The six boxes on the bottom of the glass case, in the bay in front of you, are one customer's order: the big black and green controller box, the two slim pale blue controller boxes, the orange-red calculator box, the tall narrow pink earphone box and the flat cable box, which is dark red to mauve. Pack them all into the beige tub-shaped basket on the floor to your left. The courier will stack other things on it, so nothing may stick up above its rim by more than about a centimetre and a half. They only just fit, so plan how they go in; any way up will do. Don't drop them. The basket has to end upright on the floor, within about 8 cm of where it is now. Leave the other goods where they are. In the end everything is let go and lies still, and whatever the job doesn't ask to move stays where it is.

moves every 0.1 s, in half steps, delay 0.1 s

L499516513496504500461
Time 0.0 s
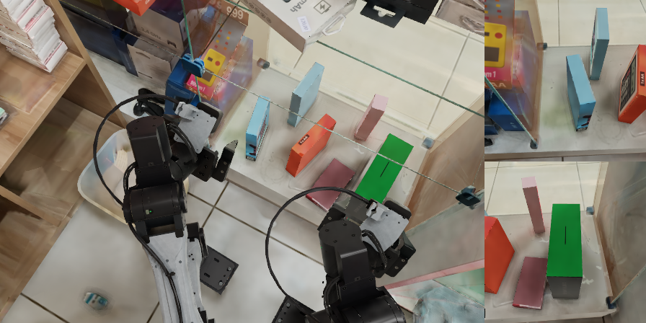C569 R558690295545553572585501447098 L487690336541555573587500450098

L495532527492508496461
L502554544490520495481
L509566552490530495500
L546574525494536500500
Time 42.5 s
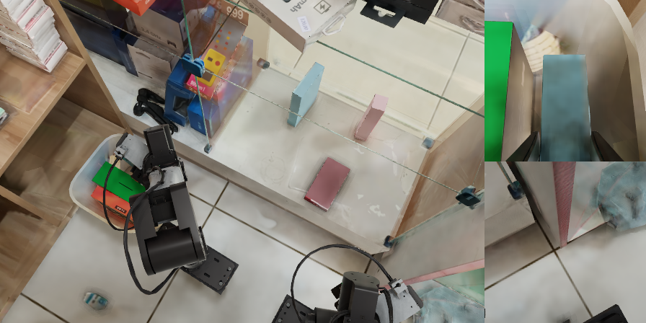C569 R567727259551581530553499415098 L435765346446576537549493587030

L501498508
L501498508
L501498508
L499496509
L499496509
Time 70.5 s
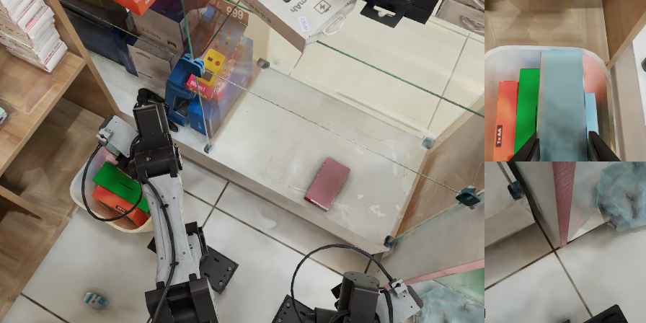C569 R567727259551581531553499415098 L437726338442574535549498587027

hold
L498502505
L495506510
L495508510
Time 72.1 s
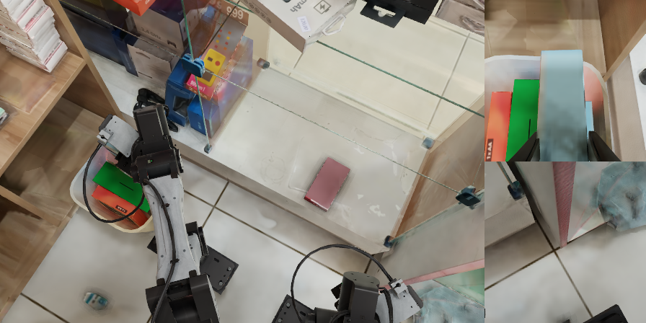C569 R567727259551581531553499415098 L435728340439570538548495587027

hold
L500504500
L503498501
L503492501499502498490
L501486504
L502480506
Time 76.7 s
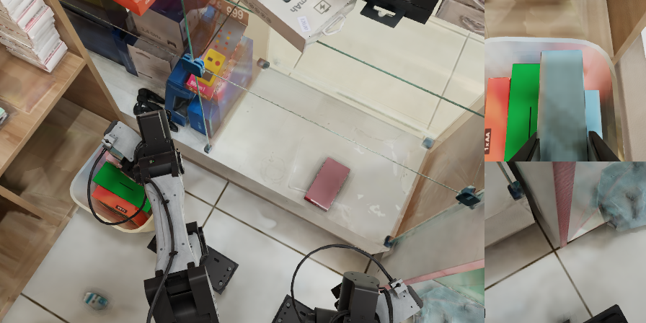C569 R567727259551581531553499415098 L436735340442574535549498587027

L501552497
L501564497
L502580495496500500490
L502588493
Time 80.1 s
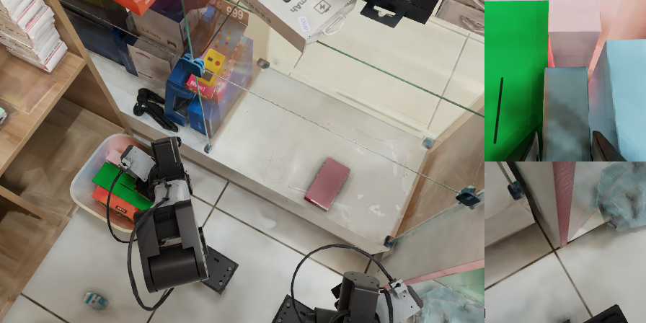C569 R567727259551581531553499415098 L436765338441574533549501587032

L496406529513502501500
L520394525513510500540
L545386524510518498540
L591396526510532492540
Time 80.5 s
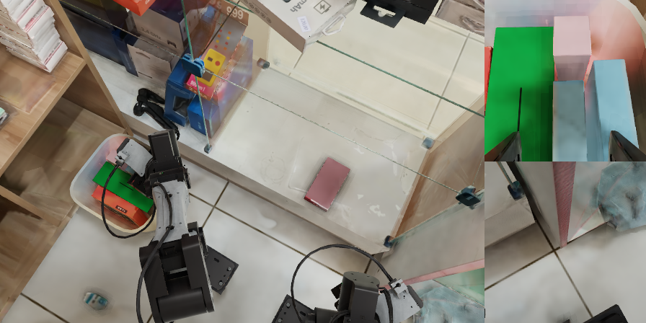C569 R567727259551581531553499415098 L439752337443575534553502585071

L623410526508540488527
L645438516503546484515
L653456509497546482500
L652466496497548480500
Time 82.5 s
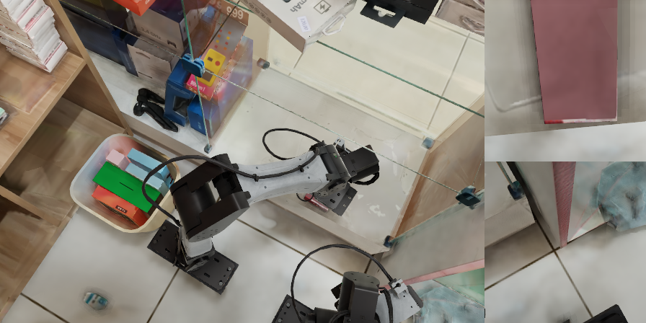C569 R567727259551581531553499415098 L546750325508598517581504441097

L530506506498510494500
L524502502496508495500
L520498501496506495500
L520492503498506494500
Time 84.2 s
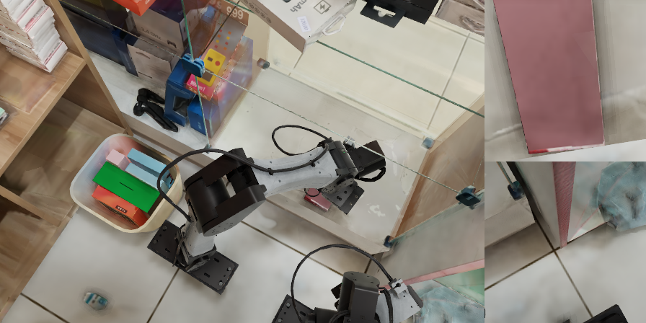C569 R567727259551581531553499415098 L552754328509599514579501439097

L513554529493480505500
L510552522493482505500
L506538511496486501500
L505530507498488501500
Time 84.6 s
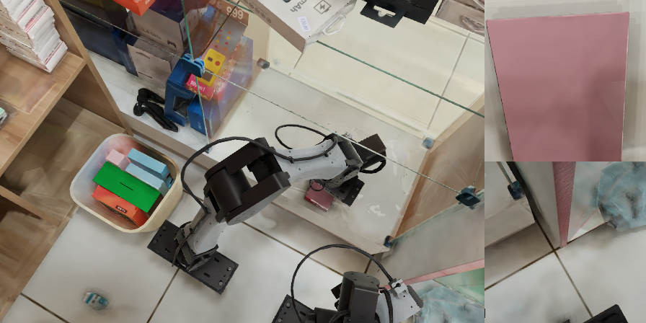C569 R567727259551581531553499415098 L554763333506599511583501445097

L498516501498492501500
L495510498498494501500
L495506498
L492506496
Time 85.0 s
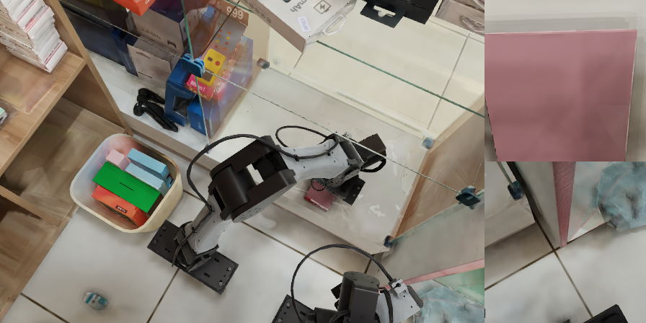C569 R567727259551581531553499415098 L555765334507599511584501446097

L492506496499494503500
L492506496499494503500
L492506496
L492506496
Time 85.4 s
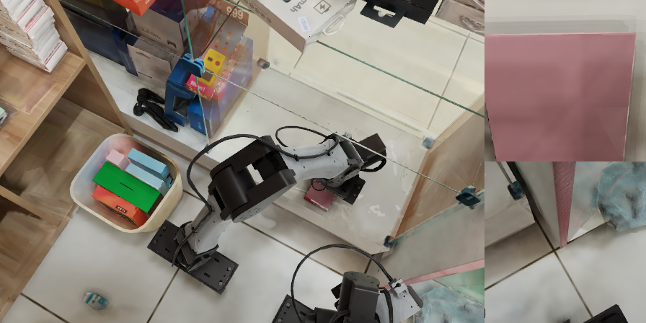C569 R567727259551581531553499415098 L555765334507599511585500447097

L492506496
L492506496
L492506496
L495504498
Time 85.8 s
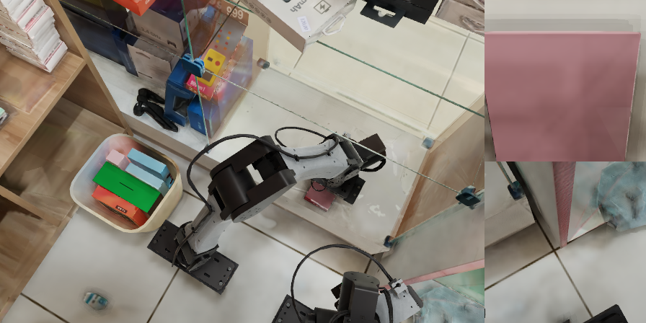C569 R567727259551581531553499415098 L554765333506599511586500448097

L497502499
hold
hold
L497500499500502500460
L498500501500502500460
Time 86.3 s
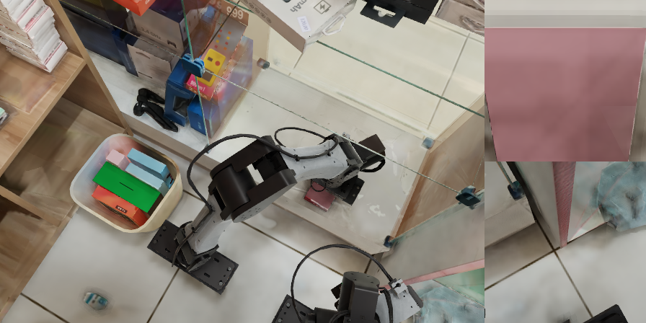C569 R567727259551581531553499415098 L554765333506599511586501448077

L497500499500502500475
L500498500500502500487
L500498500500500500487
L500498500500500500487
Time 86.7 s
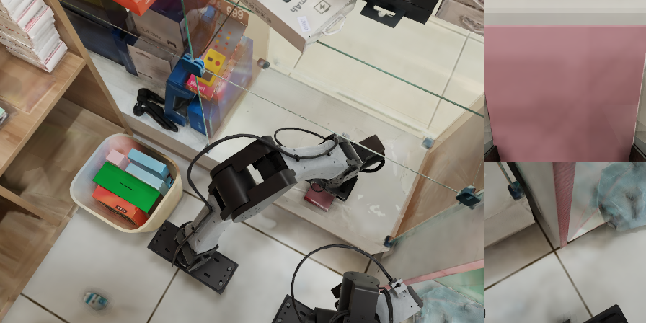C569 R567727259551581531553499415098 L554766333506599511586501448065

L510466505502500495490
L519432510505500490490
L484422504504492494490
L458418501506482493490
L419420501507466491490
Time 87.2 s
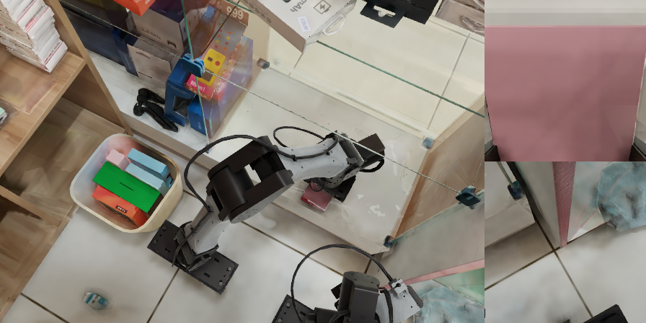C569 R567727259551581531553499415098 L550760332503600509586502450065

L385436496508452493490
L360448493506440493490
L353454491508434493490
L349460491508430493490
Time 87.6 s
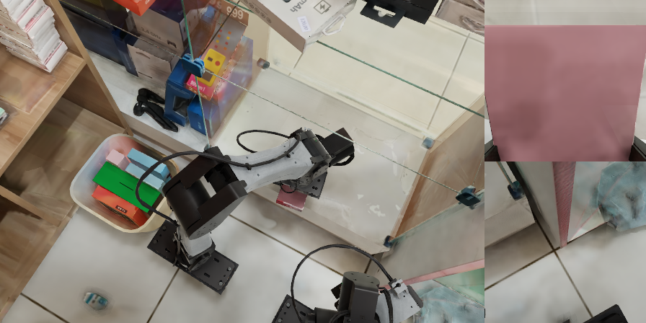C569 R567727259551581531553499415098 L526752329500599510597502474065

L347464491509430495490
L346470494507430495490
L349474495509432496490
L350478499507434497490
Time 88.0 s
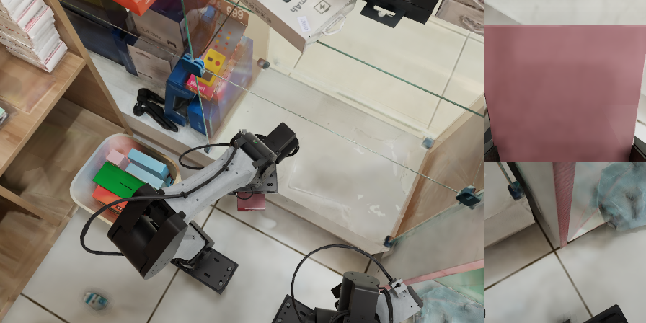C569 R567727259551581531553499415098 L499748327497599511599502514065

L351480501507438497490
L354472516509444496490
L359464528512454498490
L356474533508460499490
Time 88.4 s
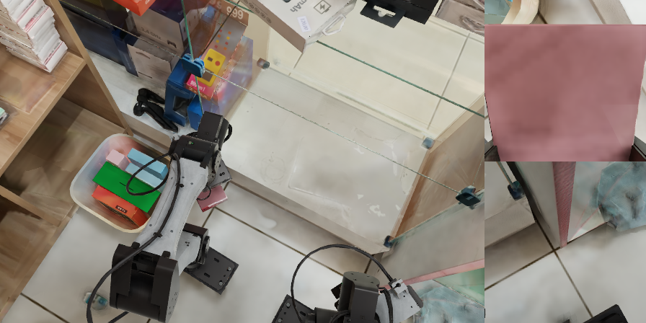C569 R567727259551581531553499415098 L471745328492599511583501556065

L351480537506462500490
L350490539504464500490
L350496539504466500490
L372504535507472502490
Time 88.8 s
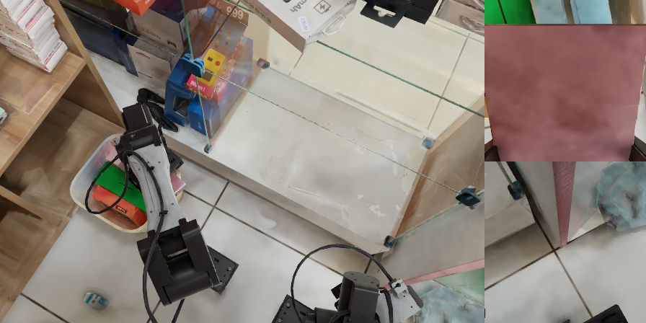C569 R567727259551581531553499415098 L445747331490599505562503579065

L389508533510476503490
L430524518504484500490
L457534505501488497490
L481520505
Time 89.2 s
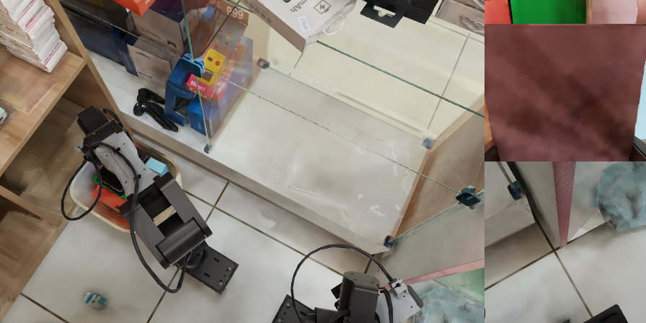C569 R567727259551581531553499415098 L430752332489599503550503587065

L493508503
L498498505
L498496507
L498496507504502500490
L498496507504502500490
L498496507
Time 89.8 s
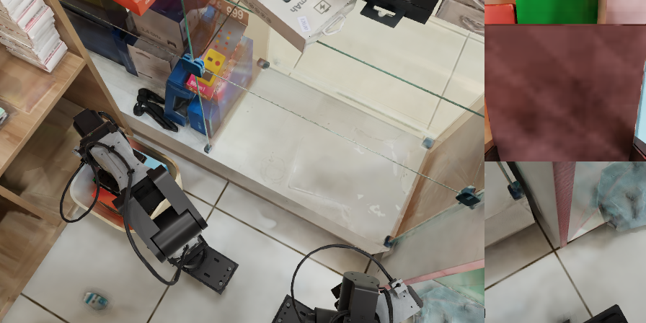C569 R567727259551581531553499415098 L430754332490599503549502587065

L498496505
L499496503
L499496503
L499498503
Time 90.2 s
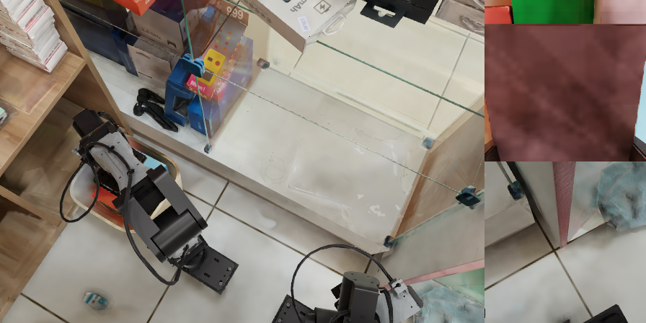C569 R567727259551581531553499415098 L430754333490599504550501587065

L499498503
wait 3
L496510491499500498490
L495524481498498494490
L487534471498500494490
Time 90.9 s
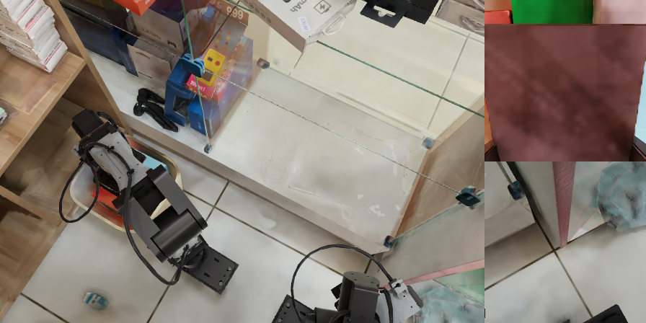C569 R567727259551581531553499415098 L429754332490599505549501587065

L486542469495502493490
L487550471495502493490
L489560472493504492490
L499558479493504494490
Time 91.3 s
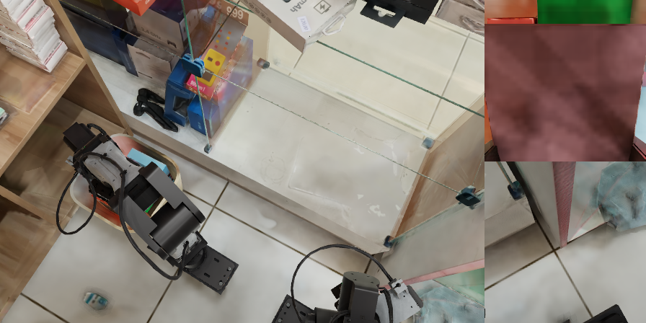C569 R567727259551581531553499415098 L424761328490599505547500588065

L506552487493506494490
L504534494497504497490
L500522500499502498490
L499514498
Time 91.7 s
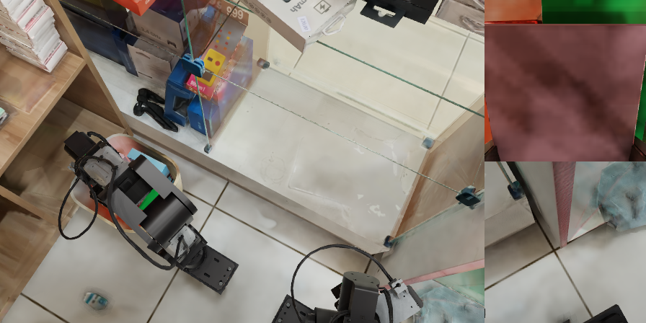C569 R567727259551581531553499415098 L423766328489599506549500587065

L504512494
L506514493496500495490
L506512493496502495490
L506512493496500495490
L506512493496500495490
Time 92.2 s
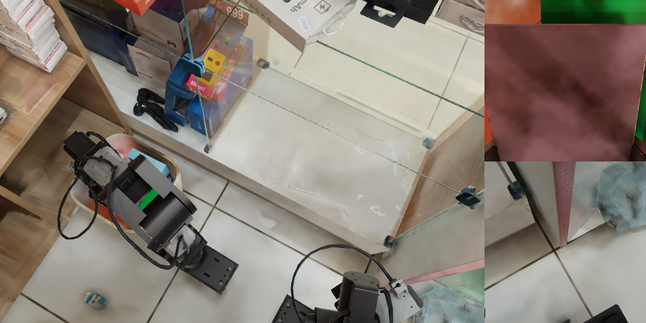C569 R567727259551581531553499415098 L423766328489599506549500587065

L507510495
L505506496
L503504497
hold
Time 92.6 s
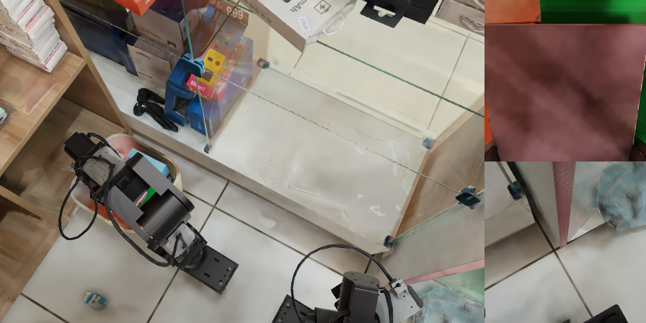C569 R567727259551581531553499415098 L424767328491599505549501587065

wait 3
L500500500500500500514
L500500500500500500506
hold
hold
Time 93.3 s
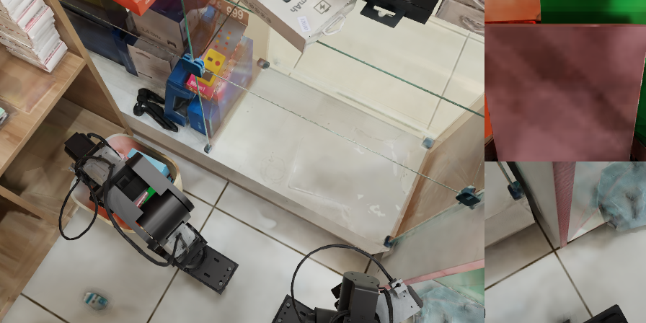C569 R567727259551581531553499415098 L424767328491599505549501587070

hold
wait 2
L490470508504500505500
L481440518507500508500
L479408519508500510500
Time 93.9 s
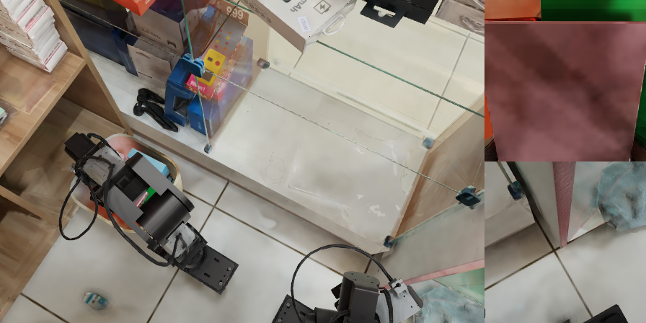C569 R567727259551581531553499415098 L425766326493600502549501587070

L471384526512500515500
L482362530513502517500
L490348536511502519500
L492340541515502522500
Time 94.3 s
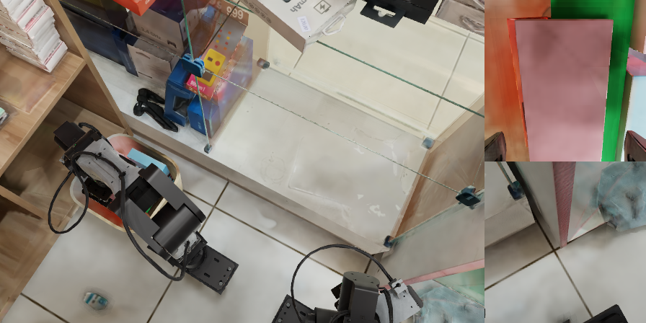C569 R567727259551581531553499415098 L424748328492600504550501587070

L496338546515500522500
L496366540511498519500
L494390536508496516500
L497428520504494511500
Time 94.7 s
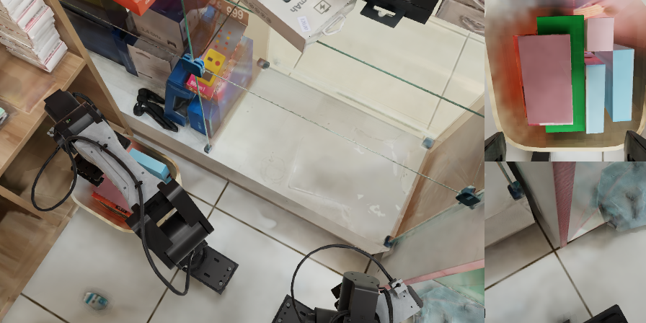C569 R567727259551581531553499415098 L425727334486599509552499585070

L498454511502492506500
L498476505500492504500
L496482506500496504500
L494482507502496506500
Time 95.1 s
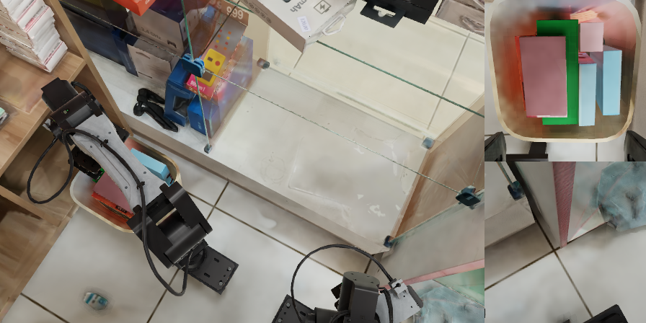C569 R567727259551581531553499415098 L426724335486599509550500587070

L494482507503498507500
L494482507503498507500
L496482506502498506500
L497484503502498506500
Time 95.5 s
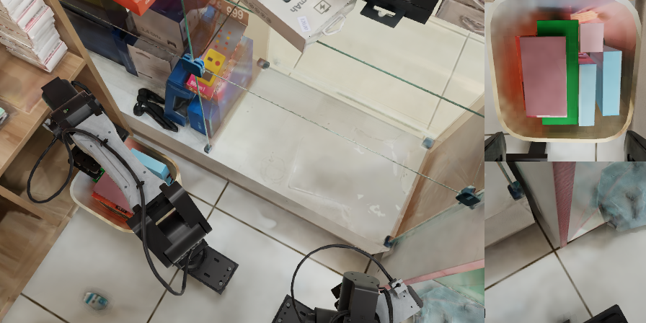C569 R567727259551581531553499415098 L425723335485598509550500587070

L497488503
L500494500
L500496500
hold
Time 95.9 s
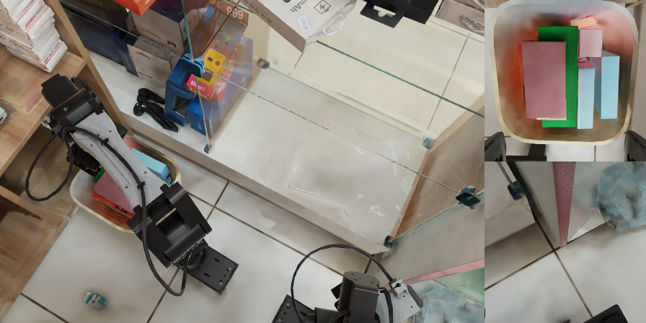C569 R567727259551581531553499415098 L425722336483598509549500587070

hold
hold
hold
hold
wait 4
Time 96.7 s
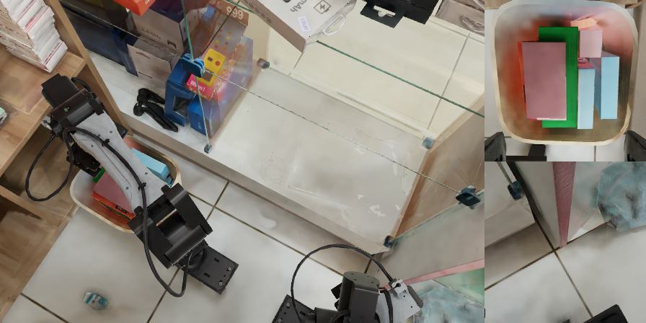C569 R567727259551581531553499415098 L425722335483598509549500587070

hold
hold
hold
hold
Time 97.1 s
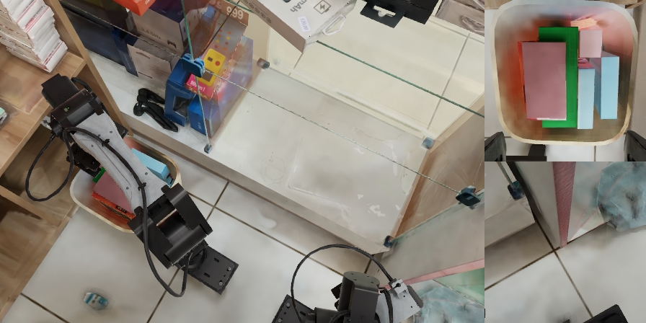C569 R567727259551581531553499415098 L425722335483598509549500587070

done
